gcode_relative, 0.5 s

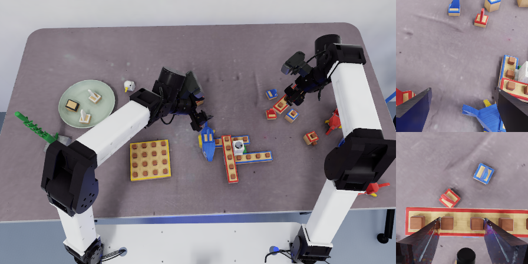R 453 -297 143, 21 21 -96, 70 -71 -1, 45. L 408 -25 133, 28 -68 -68, -93 -38 0, 66. Camera 2 5 866, 41 -1 -91, 0 -100 1

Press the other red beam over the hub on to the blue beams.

T1 G91 G1 X-87.5 Y94.1 Z-31.7 A2.9 B-2.8 C38.0 S0.0
T2 G91 G1 X60.0 Y59.6 Z-79.9 A-8.4 B-3.6 C9.8 S66.6
